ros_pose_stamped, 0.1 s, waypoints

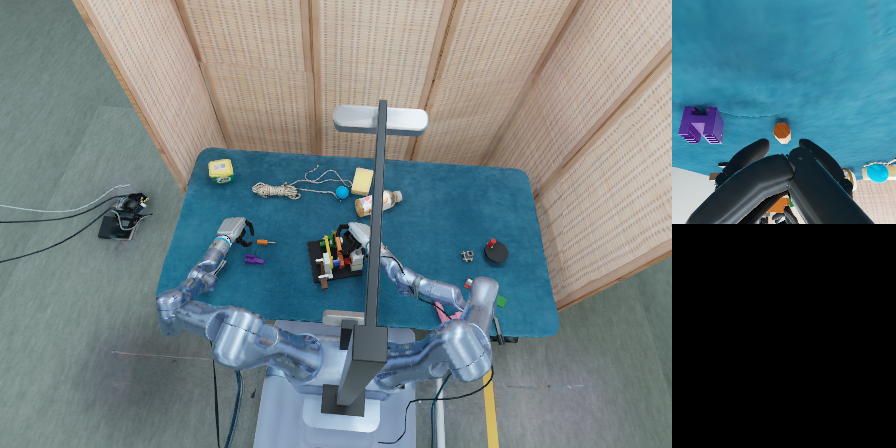R 409 44 103, -25 88 -40, 96 28 3, 49, tips -35 94 119, -52 131 136, -52 87 95, -55 85 65, -70 83 53. L 433 367 34, 2 -71 -71, 100 1 3, 25, tips 21 100 115, 44 117 137, 38 76 82, 48 74 63, 62 70 51. Camera -155 32 1297, 47 2 -88, 8 -100 2
right_pose: {position: {x: 0.4091, y: 0.0437, z: 0.1034}, orientation: {x: -0.494, y: -0.675, z: -0.338, w: 0.430}}
right_gripper: {position: 0.0492}
right_thumb: {thumb_x: -0.0352, thumb_y: 0.0943, thumb_z: 0.1190}
right_index: {index_x: -0.0523, index_y: 0.1313, index_z: 0.1364}
right_middle: {middle_x: -0.0525, middle_y: 0.0869, middle_z: 0.0950}
right_ring: {ring_x: -0.0551, ring_y: 0.0847, ring_z: 0.0648}
right_little: {little_x: -0.0704, little_y: 0.0828, little_z: 0.0531}
left_pose: {position: {x: 0.4332, y: 0.3673, z: 0.0338}, orientation: {x: 0.655, y: 0.652, z: -0.260, w: 0.280}}
left_gripper: {position: 0.0255}
left_thumb: {thumb_x: 0.0208, thumb_y: 0.1000, thumb_z: 0.1147}
left_index: {index_x: 0.0442, index_y: 0.1168, index_z: 0.1373}
left_middle: {middle_x: 0.0382, middle_y: 0.0760, middle_z: 0.0824}
left_ring: {ring_x: 0.0483, ring_y: 0.0745, ring_z: 0.0633}
left_little: {little_x: 0.0624, little_y: 0.0700, little_z: 0.0512}

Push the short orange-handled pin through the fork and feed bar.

right_pose: {position: {x: 0.4089, y: 0.0438, z: 0.1034}, orientation: {x: -0.494, y: -0.676, z: -0.339, w: 0.430}}
right_gripper: {position: 0.0001}
right_thumb: {thumb_x: -0.0353, thumb_y: 0.0940, thumb_z: 0.1193}
left_pose: {position: {x: 0.4334, y: 0.3569, z: 0.0234}, orientation: {x: 0.656, y: 0.651, z: -0.260, w: 0.278}}
left_gripper: {position: 0.0304}
left_thumb: {thumb_x: 0.0204, thumb_y: 0.1004, thumb_z: 0.1138}
left_index: {index_x: 0.0440, index_y: 0.1158, index_z: 0.1370}
left_little: {little_x: 0.0623, little_y: 0.0700, little_z: 0.0511}
